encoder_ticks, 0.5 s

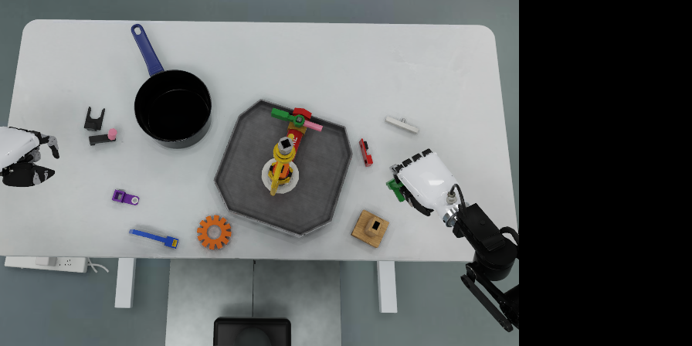R joints 33 -71 28 104 -105 -4 -4, 392 -290 72, 4 36 -93, 84 50 22, 7, tips -54 123 195, -56 169 188, -64 128 153, -84 130 144, -104 131 134. L joints -51 76 -24 -76 83 -24 -26, 402 388 148, -11 -63 -77, 99 -17 0, 23, tips 38 128 191, 44 180 195, 56 131 159, 76 135 150, 96 137 141. Camera 181 -6 993, 24 0 -97, 2 -100 0
2428,1238,2361,3229,856,2004,2001,7,-54,123,195,-56,169,188,-64,128,153,-84,130,144,-104,131,134,1467,2912,1776,1179,2996,1779,1747,23,38,128,191,44,180,195,56,131,159,76,135,150,96,137,141

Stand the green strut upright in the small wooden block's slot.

2550,1177,2386,3252,789,2188,2328,0,-54,123,195,-56,169,188,-64,128,153,-84,130,144,-104,131,134,1467,2912,1776,1179,2996,1779,1747,28,38,129,191,45,180,195,56,131,159,76,134,150,96,137,141
